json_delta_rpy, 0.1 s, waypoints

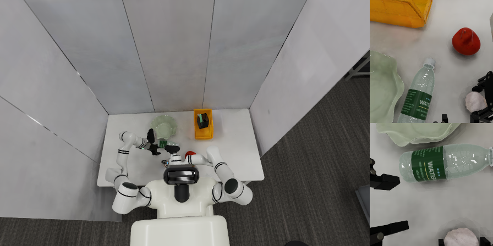R 284 104 35, 27 23 -93, -6 -96 -26, 56. L 344 163 133, 7 -41 -91, -99 -16 0, 37. Camera -120 -20 1400, 47 -1 -88, -4 -100 -1

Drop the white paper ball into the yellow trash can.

{"right": {"position": {"x": 3.5, "y": 2.9, "z": -4.0}, "rotation": {"roll": 0.1, "pitch": 0.0, "yaw": 1.2}, "grip": 0.97}, "left": {"position": {"x": 0.9, "y": -0.4, "z": 0.6}, "rotation": {"roll": -0.1, "pitch": -0.1, "yaw": 0.2}, "grip": 0.61}}
